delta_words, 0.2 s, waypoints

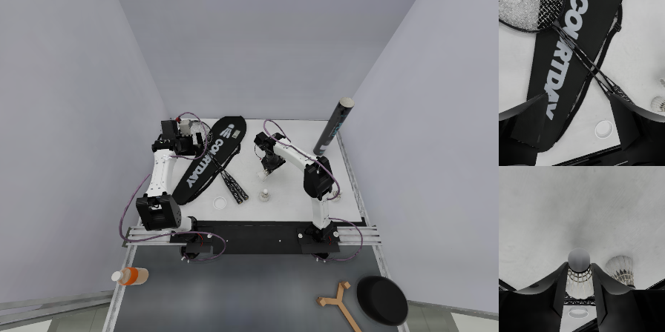R 115 879 492, 19 97 13, 58 0 -82, 29. L -250 756 531, 25 72 64, 97 -23 -12, 86. Camera 965, 1 86 51, 100 -2 0

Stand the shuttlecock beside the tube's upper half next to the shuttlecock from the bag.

R right 27 up 11 near 15 tipaway 16 ccw 7 tipright 15 close 10 L right 0 tipaway 0 open 1
